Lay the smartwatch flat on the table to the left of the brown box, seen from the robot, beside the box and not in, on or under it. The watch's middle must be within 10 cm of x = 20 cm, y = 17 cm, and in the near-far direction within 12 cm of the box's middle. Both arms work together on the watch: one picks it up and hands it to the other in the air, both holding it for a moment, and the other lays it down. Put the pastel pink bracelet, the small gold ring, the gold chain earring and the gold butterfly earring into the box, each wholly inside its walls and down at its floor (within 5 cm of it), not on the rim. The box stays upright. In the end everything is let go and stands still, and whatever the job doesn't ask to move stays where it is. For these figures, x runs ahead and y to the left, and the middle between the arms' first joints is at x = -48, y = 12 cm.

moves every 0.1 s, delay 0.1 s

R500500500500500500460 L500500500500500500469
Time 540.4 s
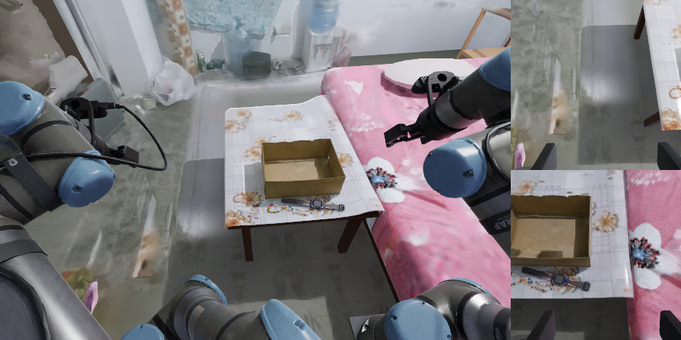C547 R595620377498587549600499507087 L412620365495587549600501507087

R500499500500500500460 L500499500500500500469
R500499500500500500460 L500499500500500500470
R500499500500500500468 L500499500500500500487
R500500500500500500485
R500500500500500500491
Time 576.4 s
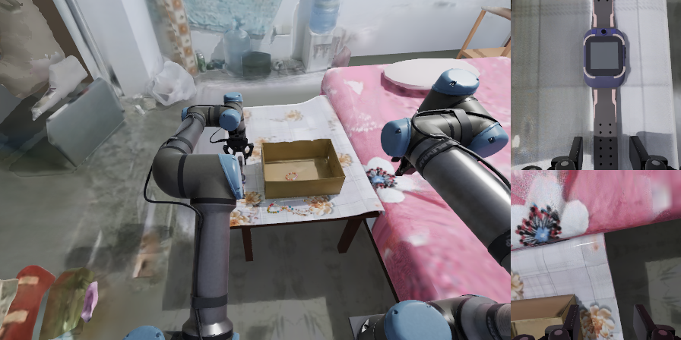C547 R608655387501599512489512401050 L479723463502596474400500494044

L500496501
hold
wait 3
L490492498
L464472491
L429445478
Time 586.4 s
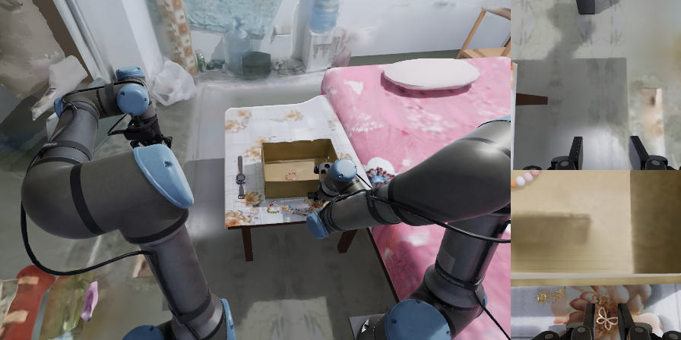C547 R562725407497595533600500506023 L411670413502597474400500494044

R500465502
R500449501498500500490
R501439497498500500490
R504436493497500500490
R506439489
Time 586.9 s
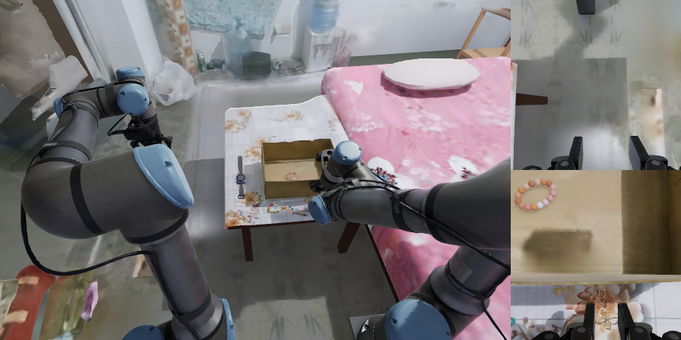C547 R563707407498595530600500506023 L411670413502597474400500494044

R507449488498500500490
R505466491
R502484496
R501496499
hold
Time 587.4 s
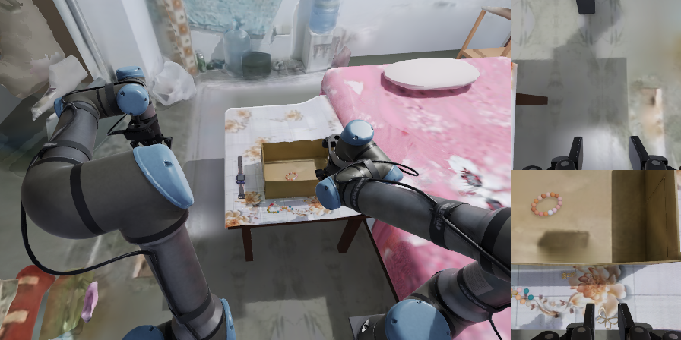C547 R565690403499596528600500506023 L411670413502597474400500494044

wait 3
R498500508
R495501527498501500490
R492504552495503501490
R493511570493504501490
R496517575493505501490
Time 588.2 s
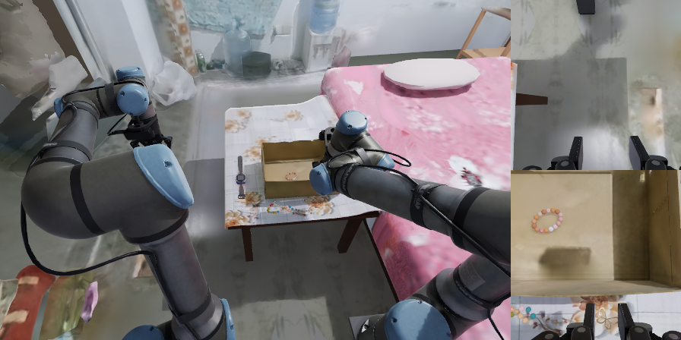C547 R563691418498597523600501504023 L411670413502597474400500494044

R500521567494504500490
R502517546495503500490
R502510521
R500504505
hold
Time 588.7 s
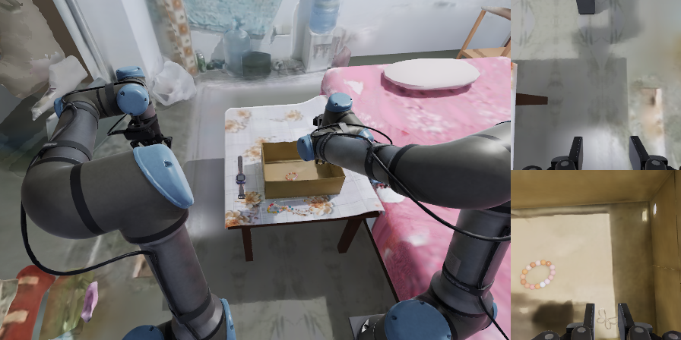C547 R563697437499599517600501500023 L411670413502597474400500494044

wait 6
R492528498495498500490
R479581490486494498490
R475603485482492498490
R484569488488495498490
R496521496496499500490
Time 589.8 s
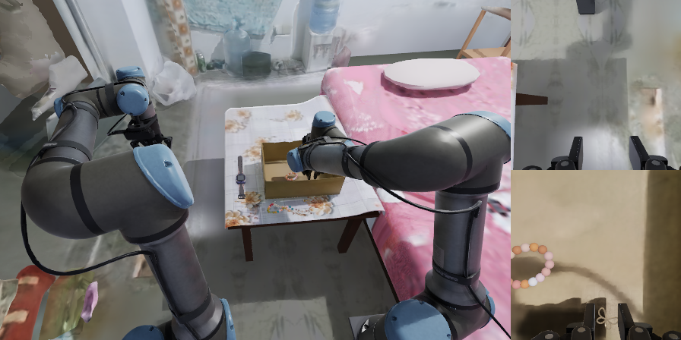C547 R556725433500600500600500507023 L411670413502597474400500494044

hold
hold
hold
hold
R500498500500500500515
R500497500500500500515
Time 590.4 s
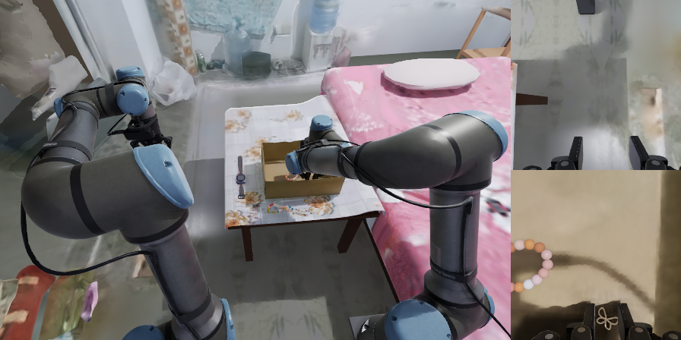C547 R556725433500600500600500506023 L411670413502597474400500494044

R500497500500500500515
R500497500500500500508
R500498500
R500498500
hold
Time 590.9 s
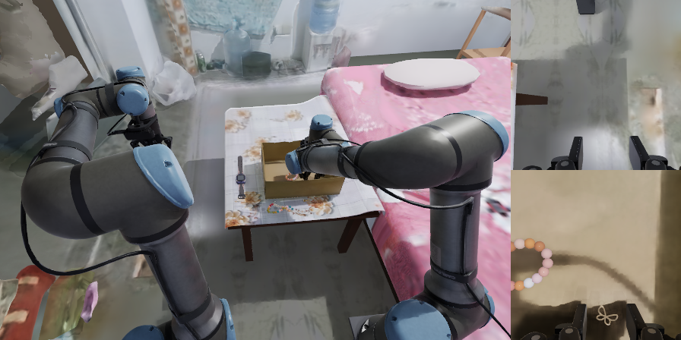C547 R556724433500600500600500506037 L411670413502597474400500494044

hold
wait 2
R494473506505499502500
R485423512515498506500
R482401513520498508500
R488433507514498506500
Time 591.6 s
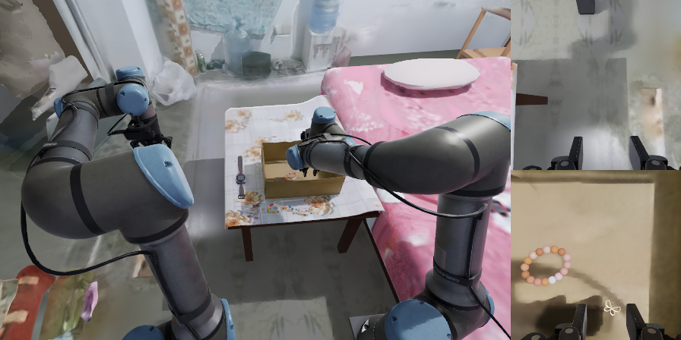C547 R553708435496599510600503508037 L411670413502597474400500494044

R496480502504499502500
hold
R500502500
R500502500
hold
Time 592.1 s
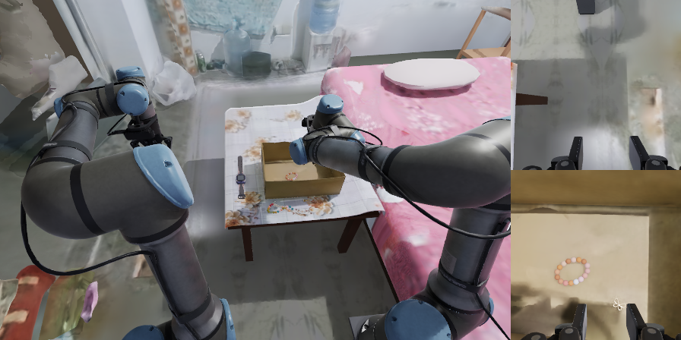C547 R551697436492598518599506509037 L411670413502597474400500494044

hold
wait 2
R498497492501500500500
R494489471504500499500
R491480445507500499500
R492476425510500499500
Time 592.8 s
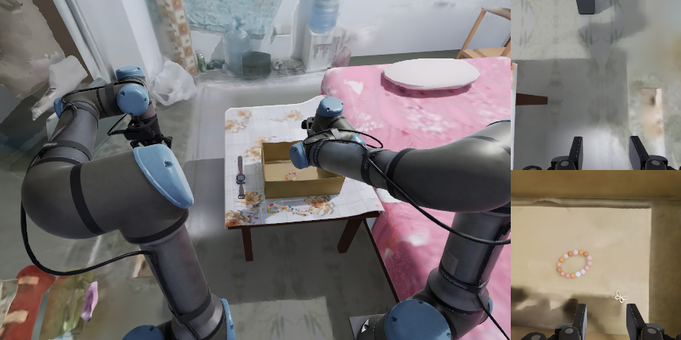C547 R550695427493598521599505510037 L411670413502597474400500494044

R498481421510500500500
R503488430509500500500
R505494453506500501500
R503498478503500501500
R500499495
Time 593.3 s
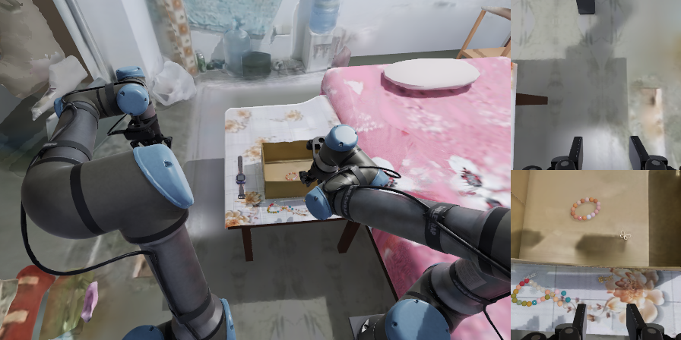C547 R550690402493595532599504510037 L411670413502597474400500494044

hold
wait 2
R499503502501500500500
R497514507502500499500
R496529513504500499500
R495543517505501499500
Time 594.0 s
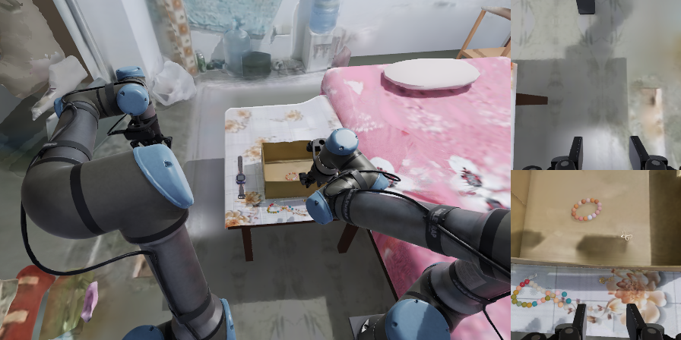C547 R549692403493594534599504510037 L411670413502597474400500494044

R497551518506501499500
R499554516506501499500
R501552512506501499500
R503545507505501499500
R504536504504501499500
